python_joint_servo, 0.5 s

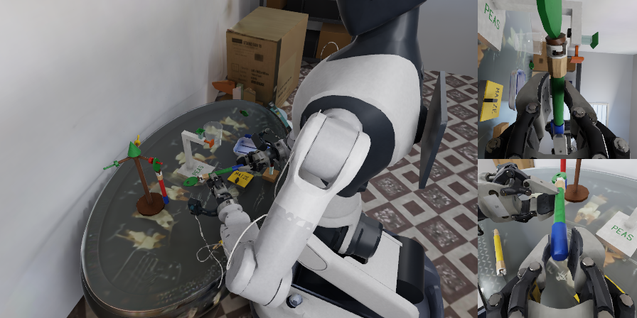R joints -57 -39 -10 -115 -43 34 -16, 315 10 173, 69 69 -20, 71 -71 0, 19. L joints 80 -48 -20 -89 -36 -38 12, 382 87 164, 78 -63 0, 6 7 100, 14. Camera -47 700 958, 34 -64 -69, -89 -47 0
right.servo_j([-0.996, -0.677, -0.170, -2.010, -0.755, 0.598, -0.276])
right.gripper.move(0.019)
left.servo_j([1.395, -0.839, -0.345, -1.559, -0.622, -0.658, 0.216])
left.gripper.move(0.014)

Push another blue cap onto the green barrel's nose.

right.servo_j([-1.005, -0.658, -0.176, -2.023, -0.762, 0.599, -0.291])
right.gripper.move(0.040)
left.servo_j([1.395, -0.843, -0.340, -1.560, -0.619, -0.661, 0.208])
left.gripper.move(0.000)
